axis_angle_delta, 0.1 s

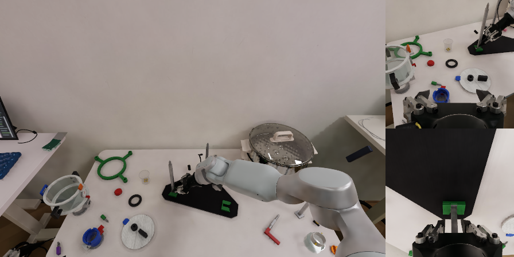R 582 99 47, 18 67 -72, -96 27 0, 31. L 269 409 223, 70 -30 -65, -39 -92 0, 90. Camera 100 -9 833, 76 2 -65, 2 -100 -1

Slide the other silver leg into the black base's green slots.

right position: 0.0 0.3 0.1; rotation: 0.52 -0.49 0.71 0.2; gripper: 3.2
left position: 0.0 0.0 0.0; rotation: 0.09 0.21 0.97 0.1
